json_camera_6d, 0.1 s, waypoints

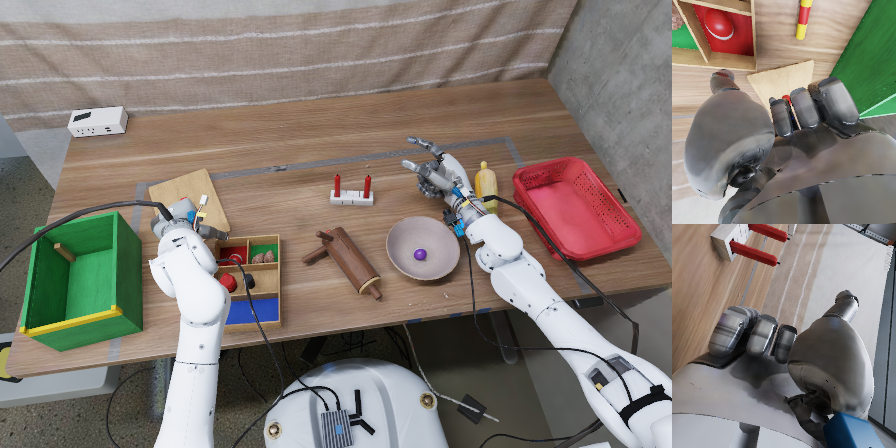R 155 -149 912, -97 -25 8, -22 58 -79, 95, tips -63 -111 233, -62 -224 231, -20 -142 134, 1 -143 131, 21 -149 124. L -278 17 903, 11 45 89, -81 -48 35, 69, tips -74 127 220, -74 209 220, -32 149 122, -11 150 120, 9 156 113. Camera 850, 0 -54 -84
{"right": {"position": [0.155, -0.149, 0.912], "rotation": [-0.147, 0.779, 0.610, -0.215, 0.577, -0.788], "gripper": 0.095, "thumb": [-0.063, -0.111, 0.233], "index": [-0.062, -0.224, 0.231], "middle": [-0.020, -0.142, 0.134], "ring": [0.001, -0.143, 0.131], "little": [0.021, -0.149, 0.124]}, "left": {"position": [-0.278, 0.017, 0.903], "rotation": [-0.579, 0.754, -0.309, -0.807, -0.478, 0.345], "gripper": 0.069, "thumb": [-0.074, 0.127, 0.220], "index": [-0.074, 0.209, 0.220], "middle": [-0.032, 0.149, 0.122], "ring": [-0.011, 0.150, 0.120], "little": [0.009, 0.156, 0.113]}}

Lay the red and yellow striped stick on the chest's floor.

{"right": {"position": [0.155, -0.149, 0.912], "rotation": [-0.147, 0.779, 0.610, -0.215, 0.577, -0.788], "gripper": 0.095, "thumb": [-0.063, -0.111, 0.233], "index": [-0.062, -0.224, 0.231], "middle": [-0.020, -0.142, 0.134], "ring": [0.001, -0.143, 0.131], "little": [0.021, -0.149, 0.124]}, "left": {"position": [-0.314, 0.068, 0.890], "rotation": [-0.249, 0.904, -0.347, -0.962, -0.187, 0.201], "gripper": 0.072, "thumb": [-0.073, 0.127, 0.220], "index": [-0.074, 0.208, 0.220], "middle": [-0.032, 0.149, 0.122], "ring": [-0.011, 0.150, 0.120], "little": [0.009, 0.157, 0.113]}}
